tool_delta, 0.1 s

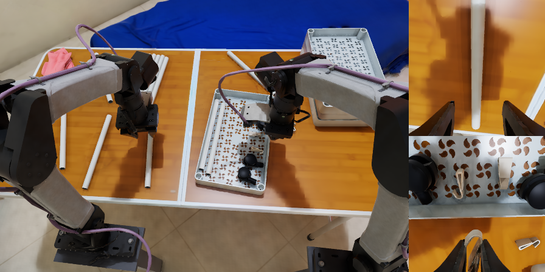R 157 645 368, -1 100 0, 23 0 97, 12. L -199 641 378, -2 100 -3, 100 2 6, 40. Camera 731, -4 87 50, 100 5 0

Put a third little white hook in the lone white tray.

R517500493499499499488 L498497491498501500499
